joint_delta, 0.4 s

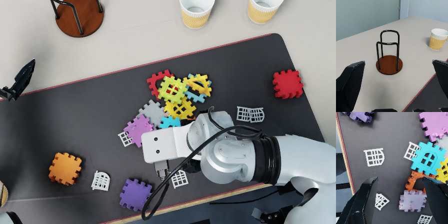R joints -74 -50 61 -27 6 79 70, 263 -71 81, 11 20 -97, 99 -3 10, 51. L joints -63 37 7 54 -14 10 -58, 460 193 185, 77 -62 -15, -63 -78 0, 82. Camera 58 1 929, 32 -6 -95, -19 -98 0

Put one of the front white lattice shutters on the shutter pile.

R433582631548490518528499
